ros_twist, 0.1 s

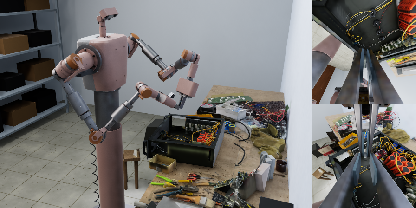R 470 -28 237, 50 66 -56, 80 -59 1, 16. L 488 -4 235, -22 -30 -93, 80 -59 0, 5. Camera 941 -1678 879, -32 88 -34, 94 34 0

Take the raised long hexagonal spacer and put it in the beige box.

right_twist: {linear: {x: 0.000, y: 0.000, z: 0.000}, angular: {x: 0.00, y: 0.00, z: 0.00}}
right_gripper: {position: 0.010}
left_twist: {linear: {x: 0.000, y: 0.000, z: 0.000}, angular: {x: 0.00, y: 0.00, z: 0.00}}
left_gripper: {position: 0.002}
